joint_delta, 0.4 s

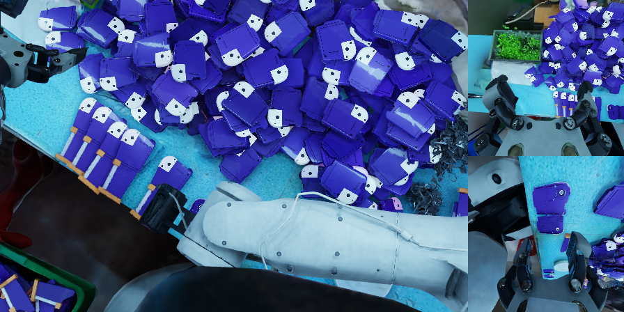R joints -22 -80 -12 -99 -29 25 82, 225 37 51, 0 0 -100, 95 -32 0, 74. L joints 89 -75 -111 -117 58 -26 -65, 450 348 208, 76 -21 -62, -27 -96 -1, 120. Camera 189 21 1050, 17 4 -99, 21 -98 0

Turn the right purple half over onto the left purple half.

R499497492512499497489500
